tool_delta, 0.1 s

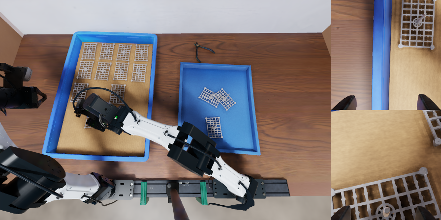R -301 702 222, -71 67 21, 30 1 95, 43. L -447 568 251, 2 90 43, 100 -2 -2, 43. Camera 794, 0 94 34, 100 0 0

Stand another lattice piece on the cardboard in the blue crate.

R530501465500500500501 L500500500500500500501
